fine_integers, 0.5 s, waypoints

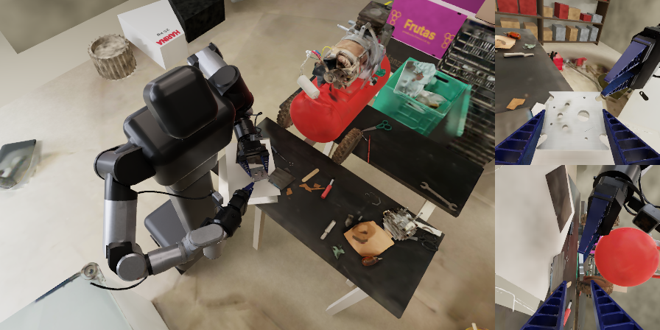R 185 125 99, -37 89 -26, -10 24 97, 30. L 155 195 88, 89 -42 -20, -39 -90 17, 71. Camera 586 -287 1151, -39 38 -84, 69 72 1
18468,12539,9872,4540,-22759,-17489,2988,15540,19453,8841,21505,-2844,16924,7062

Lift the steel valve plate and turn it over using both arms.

16487,17237,8493,4634,-22711,-17457,2228,15516,19466,8804,21509,-2832,16911,5584
